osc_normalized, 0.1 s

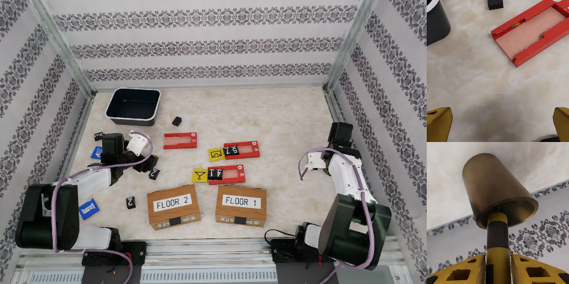R 264 -463 112, 33 -52 -79, 92 1 39, 17. L 347 237 72, 69 -31 -66, -51 -85 -12, 77. Camera -167 -41 893, 56 2 -83, -1 -100 -3

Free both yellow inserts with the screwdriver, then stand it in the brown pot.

[0.000, 0.002, 0.002, 0.002, 0.005, 0.000, 0.92, -0.023, -0.037, 0.018, 0.009, 0.018, -0.099, -0.63]
